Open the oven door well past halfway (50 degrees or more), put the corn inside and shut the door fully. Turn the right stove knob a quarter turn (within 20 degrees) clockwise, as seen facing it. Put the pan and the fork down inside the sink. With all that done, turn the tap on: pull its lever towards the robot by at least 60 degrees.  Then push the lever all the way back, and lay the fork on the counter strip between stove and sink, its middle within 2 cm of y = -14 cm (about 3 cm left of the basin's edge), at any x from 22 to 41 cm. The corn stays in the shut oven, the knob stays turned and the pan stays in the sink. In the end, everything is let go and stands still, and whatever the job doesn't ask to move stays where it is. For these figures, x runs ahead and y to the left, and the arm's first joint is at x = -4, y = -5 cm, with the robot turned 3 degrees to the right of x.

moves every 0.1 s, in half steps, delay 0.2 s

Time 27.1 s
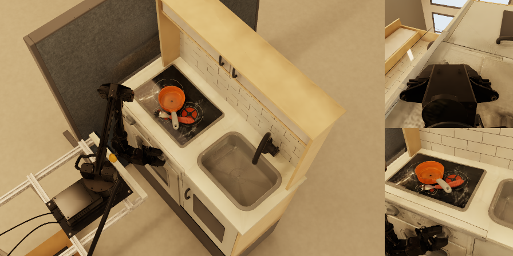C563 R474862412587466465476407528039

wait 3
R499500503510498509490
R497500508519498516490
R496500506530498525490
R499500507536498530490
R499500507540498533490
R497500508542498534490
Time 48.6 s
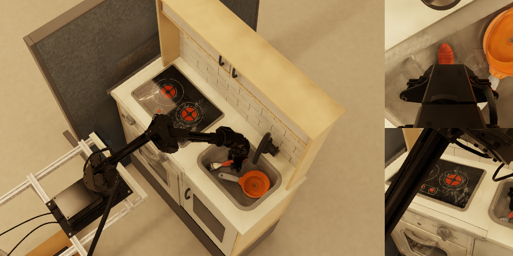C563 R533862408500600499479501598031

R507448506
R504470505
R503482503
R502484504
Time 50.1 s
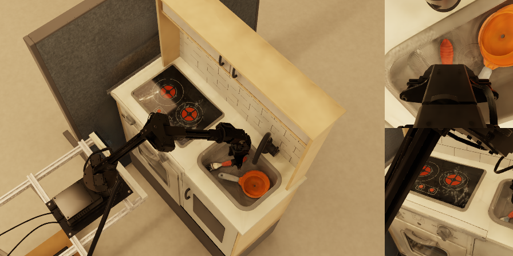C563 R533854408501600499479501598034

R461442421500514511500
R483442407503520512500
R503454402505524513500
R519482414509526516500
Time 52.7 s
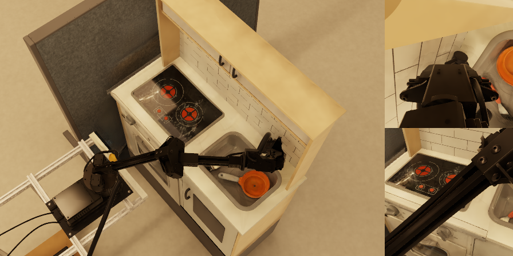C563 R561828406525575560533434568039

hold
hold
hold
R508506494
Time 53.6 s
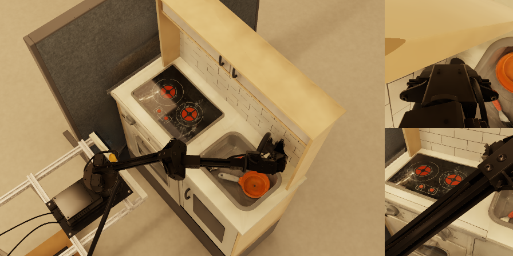C563 R563831405528575560534434567039

R497506497
R496506495
R498504496
R498504496
R497504497
R498502496
hold
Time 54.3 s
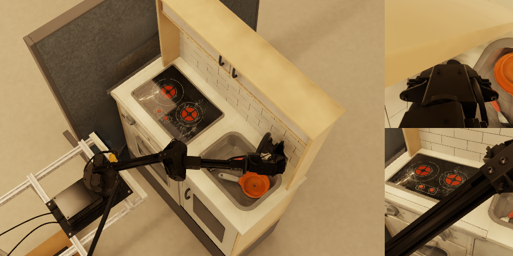C563 R563833405527575560535434567039

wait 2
R496506495504500500500
R494512492507500501500
R486514486510500504500
R481514484513498505500
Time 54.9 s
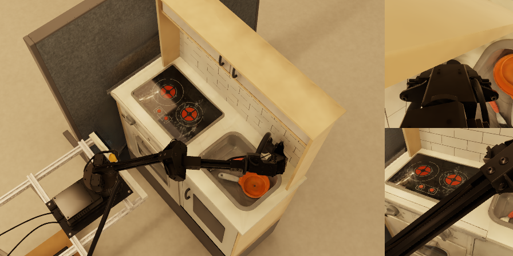C563 R563833405527574561533433566039

R478512479514498507500
R478512479516498507500
R480516478516502507500
R477520477516502508500
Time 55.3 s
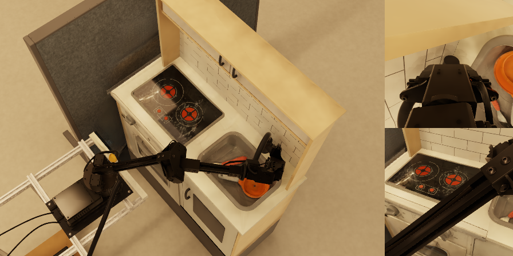C563 R561834403526566570531425559039

R481520480518504506500
R486518486518504506500
R488520488515504505500
R488522492513504505500
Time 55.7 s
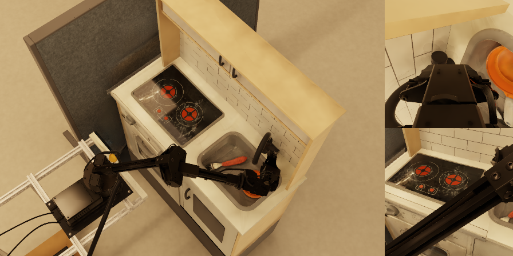C563 R558837401524560576534421551039

R490520491508502508500
R493514494502502506500
R494512496
R496508495
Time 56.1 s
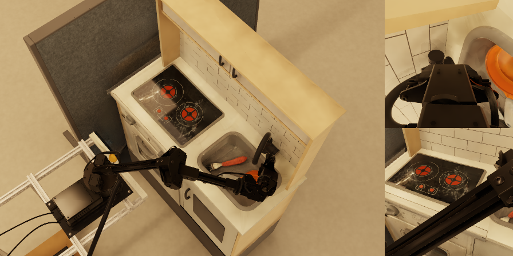C563 R557839400525554580535418544039

R495506498
R496506500
R497506499
hold
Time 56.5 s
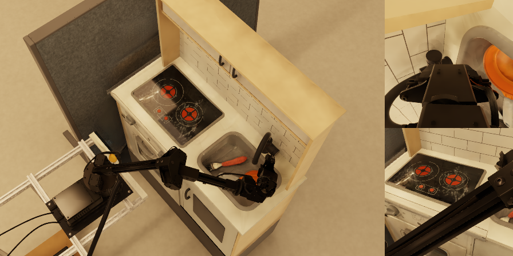C563 R556840400525554580536418544039

hold
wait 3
R507488512503498501500
R515474522504500498500
R515474526506498498500
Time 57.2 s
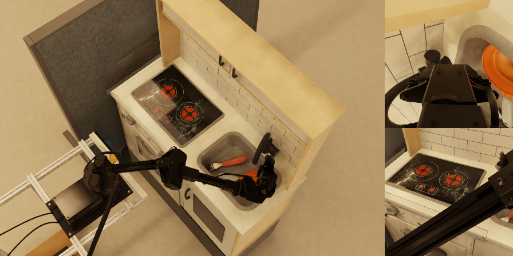C563 R556840400525554580537418544039

R515470531506498498500
R514466529506498498500
R511466532505496496500
R508474525503496497500
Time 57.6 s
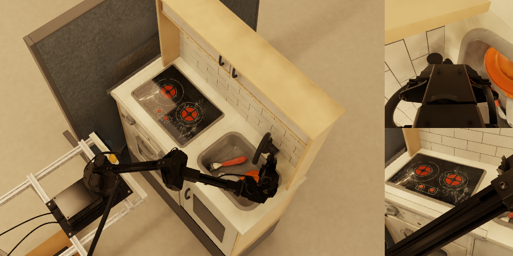C563 R558839400525553581540418541039

R503482518
R502484514
R503484514
R503484514
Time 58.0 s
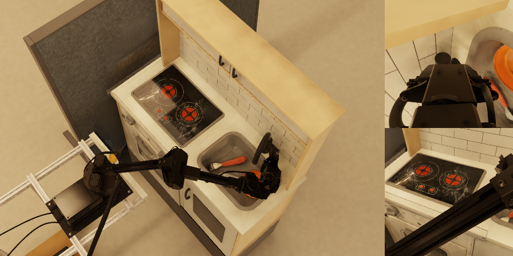C563 R559837402525552581540418541039

R501486513
R500490511
R501492508
R502494504
R501494502
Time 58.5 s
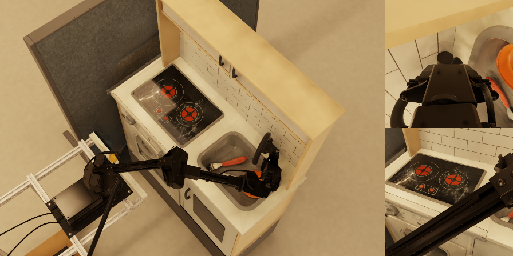C563 R559836404524552582539417541039

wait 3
R502488499503504497500
R502478499507506495500
R501474502507508495500
R503470503507508495500
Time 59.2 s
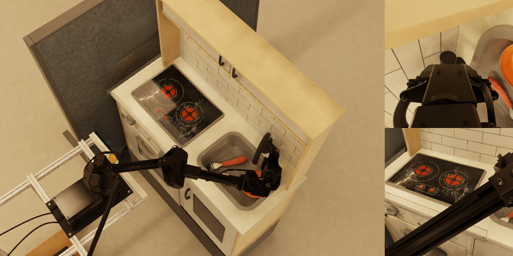C563 R559835404525550583539416539039

R506470504508506492500
R508476503508508492500
R511478506509508490500
R515476509510508487500
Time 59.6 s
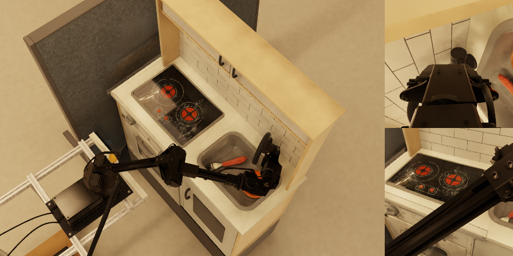C563 R559831405529545585539414532039

R517488510512510488500
R517498515512510488500
R515502515512510486500
R514508518512510486500
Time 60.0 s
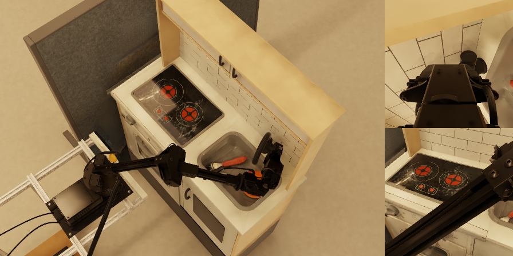C563 R562827405537535586534409522039

R509510516508506492500
R503510512
R502510514
R501508513
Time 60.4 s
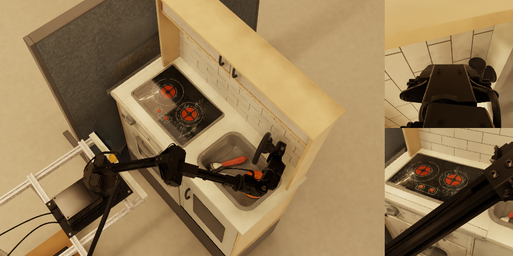C563 R564826406544525586527405514039

R499510513
R500510515
R499508513
R498504512
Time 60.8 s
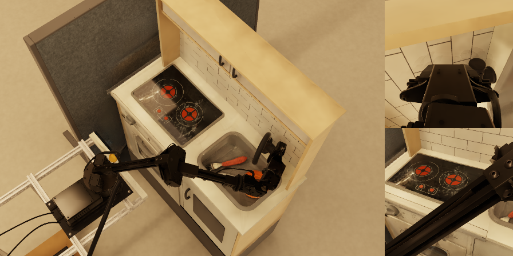C563 R565826405545525586527405514039

R498506512
R498506510
R498502510
R499502507
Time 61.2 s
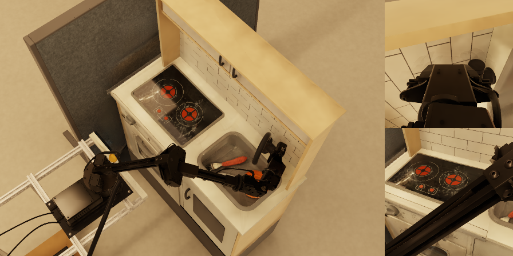C563 R565826405545525586527405514039

R499500507
R498500505
R500500504
R498500505
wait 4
R488490477498498501494
R478478451497498499494
R467486425482490494500
R460492393471486493500
